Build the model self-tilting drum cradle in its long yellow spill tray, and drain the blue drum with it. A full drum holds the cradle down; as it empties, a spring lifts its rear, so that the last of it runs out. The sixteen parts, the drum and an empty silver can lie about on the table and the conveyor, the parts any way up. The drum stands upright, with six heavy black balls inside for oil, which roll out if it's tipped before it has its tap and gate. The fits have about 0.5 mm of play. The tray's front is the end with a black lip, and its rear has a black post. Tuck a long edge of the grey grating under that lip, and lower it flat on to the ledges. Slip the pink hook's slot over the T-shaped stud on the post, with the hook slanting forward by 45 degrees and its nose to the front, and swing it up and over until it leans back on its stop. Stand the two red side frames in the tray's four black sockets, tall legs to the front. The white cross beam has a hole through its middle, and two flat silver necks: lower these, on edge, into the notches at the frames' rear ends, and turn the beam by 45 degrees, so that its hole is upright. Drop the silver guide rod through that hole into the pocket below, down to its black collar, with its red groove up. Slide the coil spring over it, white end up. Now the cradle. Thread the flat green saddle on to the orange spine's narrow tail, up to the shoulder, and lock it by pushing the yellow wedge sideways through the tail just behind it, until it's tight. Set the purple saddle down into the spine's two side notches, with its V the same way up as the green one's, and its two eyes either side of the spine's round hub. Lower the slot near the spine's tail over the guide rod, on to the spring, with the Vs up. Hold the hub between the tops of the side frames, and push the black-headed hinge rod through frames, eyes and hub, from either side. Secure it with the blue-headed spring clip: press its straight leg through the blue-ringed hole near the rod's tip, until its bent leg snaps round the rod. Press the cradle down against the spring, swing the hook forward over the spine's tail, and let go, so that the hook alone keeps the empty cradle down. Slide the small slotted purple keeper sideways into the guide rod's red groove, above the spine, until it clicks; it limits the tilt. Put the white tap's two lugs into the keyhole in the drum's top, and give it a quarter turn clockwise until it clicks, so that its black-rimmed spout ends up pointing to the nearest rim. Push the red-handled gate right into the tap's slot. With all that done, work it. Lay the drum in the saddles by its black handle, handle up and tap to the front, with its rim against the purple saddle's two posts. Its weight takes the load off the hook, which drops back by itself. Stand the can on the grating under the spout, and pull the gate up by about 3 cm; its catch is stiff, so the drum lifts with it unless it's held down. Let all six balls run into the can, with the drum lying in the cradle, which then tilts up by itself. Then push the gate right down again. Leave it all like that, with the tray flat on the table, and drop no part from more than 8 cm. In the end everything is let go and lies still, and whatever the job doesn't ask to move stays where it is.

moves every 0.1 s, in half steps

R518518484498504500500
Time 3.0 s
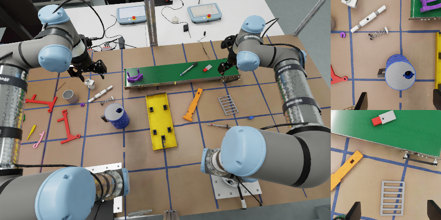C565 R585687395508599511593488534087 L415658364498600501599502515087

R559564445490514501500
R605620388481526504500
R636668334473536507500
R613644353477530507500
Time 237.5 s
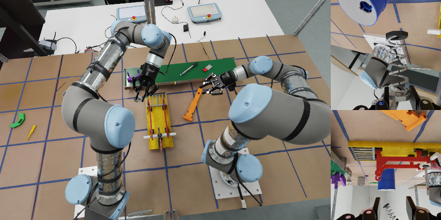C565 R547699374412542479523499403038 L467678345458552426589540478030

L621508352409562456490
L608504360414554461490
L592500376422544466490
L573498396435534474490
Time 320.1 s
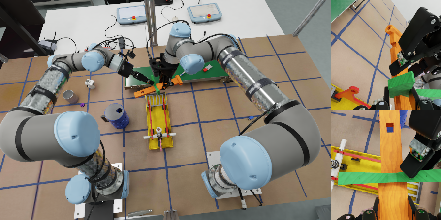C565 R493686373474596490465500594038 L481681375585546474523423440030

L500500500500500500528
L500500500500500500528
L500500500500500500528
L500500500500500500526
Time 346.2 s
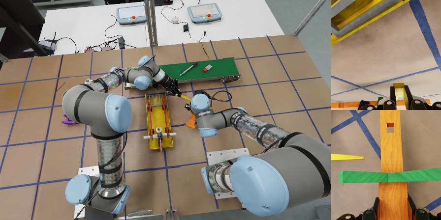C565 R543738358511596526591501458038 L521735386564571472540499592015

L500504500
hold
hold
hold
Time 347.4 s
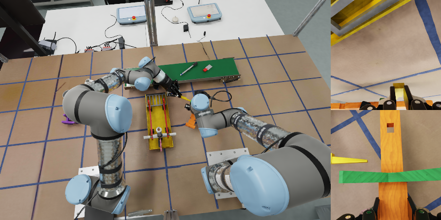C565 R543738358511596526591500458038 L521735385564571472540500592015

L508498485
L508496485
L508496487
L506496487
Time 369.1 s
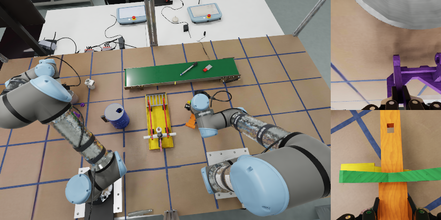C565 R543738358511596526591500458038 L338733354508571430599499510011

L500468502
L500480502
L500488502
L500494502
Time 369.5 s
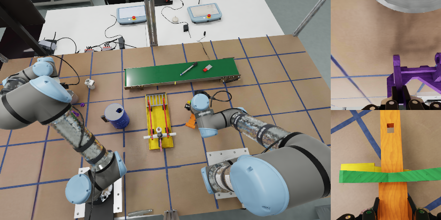C565 R543738358511596526591500458038 L337730354508571430599499510011

hold
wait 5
R500500500500502500490
R502500502498506500490
R501500504498514502490
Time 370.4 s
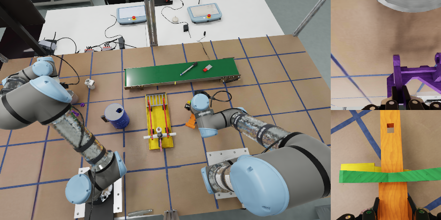C565 R543738358511596525591501458038 L337730354508571430599499510011

R503502506496522503490
R503502510495530505490
R502504512495538507490
R504504517493548509490
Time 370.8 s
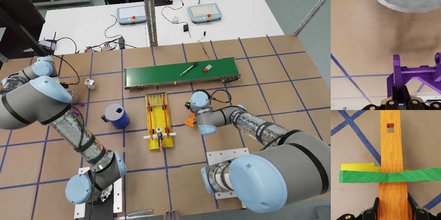C565 R544738359512597522585501448038 L337730354508571430599499510011

R506504519493556509490
R505504521493564509490
R507504521491570509490
R507504523491576509490
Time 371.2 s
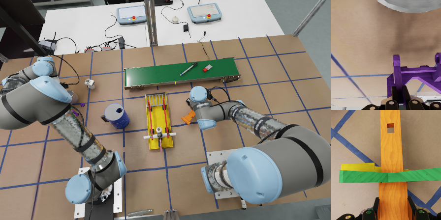C565 R544739361513598516569503428038 L337730354508571430599499510011

R509504523491582507490
R511504526491586507490
R511504526491590505490
R511502526492592503490
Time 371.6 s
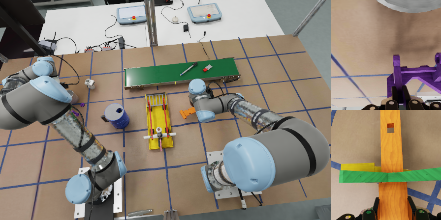C565 R545739364514599509544502410038 L337730354508571430599499510011

R511502526492594503490
R513500526492596501490
R513500524492596499490
R513498524493596495490
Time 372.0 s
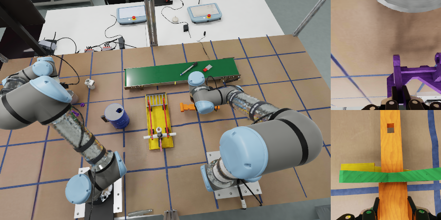C565 R547739367515599498501498400038 L337730354508571430599499510011

R513498522493594493490
R513498522493592491490
R514496520493588489490
R514496518493584489490
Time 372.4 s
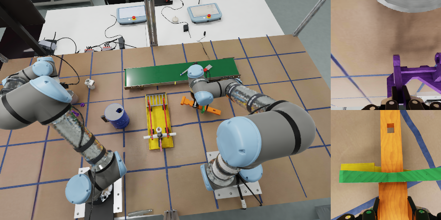C565 R548739370516598491468496406038 L337730354508571430599499510011

R512496518495580489490
R512496516496574487490
R510496513496568487490
R511496511496562487490
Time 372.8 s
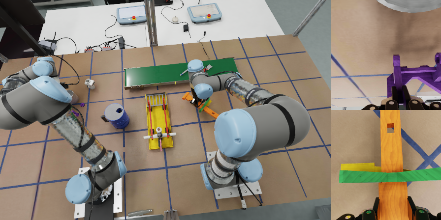C565 R549739372516597483436497423038 L337730354508571430599499510011

R509496509497554490490
R509496509497546490490
R507496507499536492490
R505498505499526494490
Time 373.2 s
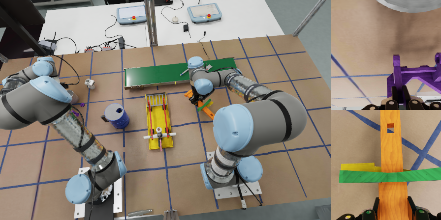C565 R550738373516596478422499438038 L337730354508571430599499510011

R504498502499516496490
R502500502498510498490
hold
hold
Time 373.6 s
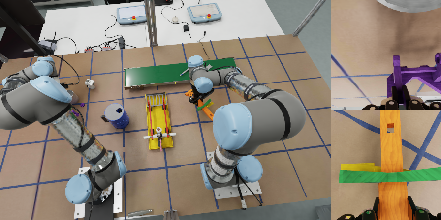C565 R550738373516596477419500442038 L337730354508571430599499510011

hold
hold
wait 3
L514496514502498502490
L556486553507492505490
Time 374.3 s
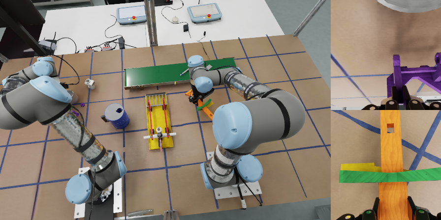C565 R551738373516596477418500442038 L338730354508571430599499510011

L620472608515484510490
L697450664525476513490
L676456643521478511490
L735438666525472511490
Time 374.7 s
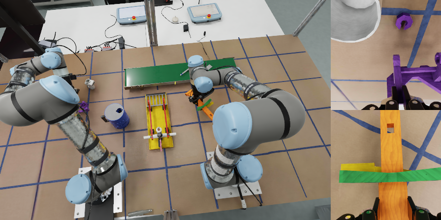C565 R551738373516596477418500442038 L355726370510577436598503518011

L682452621519480508490
L743432637521474507490
L689446600516480504490
L744428611518474502490
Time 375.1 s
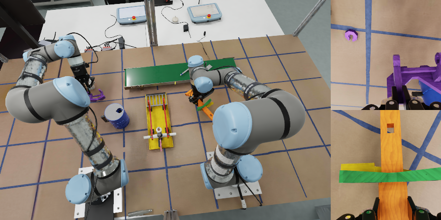C565 R551738373516596477418500442038 L378720384512581443596504527011

L690442580512480500490
L728428581514478498490
L733424571513478496490
L687440552508482497490
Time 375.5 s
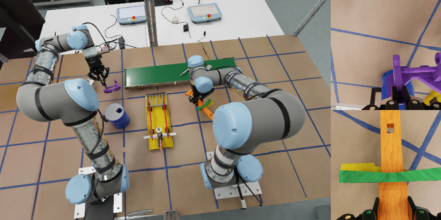C565 R551738373516596477418500442038 L403712394517585450593502536011

L655448537506486497490
L600466523504490499490
L559480513502494498490
L533488508
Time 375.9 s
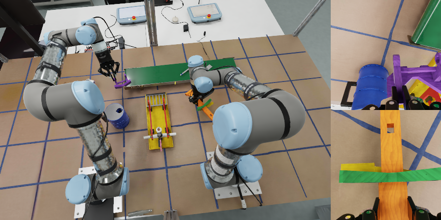C565 R551738373516596477418500442038 L421706399521586453591500541011

L516494504
L508496501
L504498500
hold
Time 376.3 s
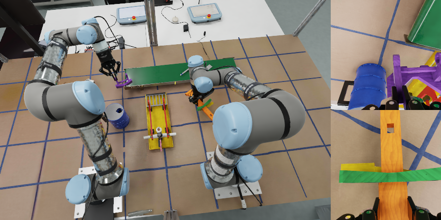C565 R551738373516596477418500442038 L422706399522586453591500542011

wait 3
L528504505
L602514519502494498490
L712528528503488494490
L698528525503488494490
